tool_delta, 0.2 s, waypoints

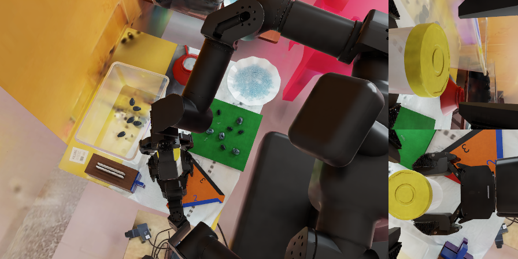R -82 1193 315, 0 100 0, -99 0 -12, 82. L -86 1277 339, -15 21 97, 99 0 15, 71. Camera 1317, 0 95 31, 100 0 0

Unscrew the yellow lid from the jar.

R498501511499500500501 L500500500500500500458
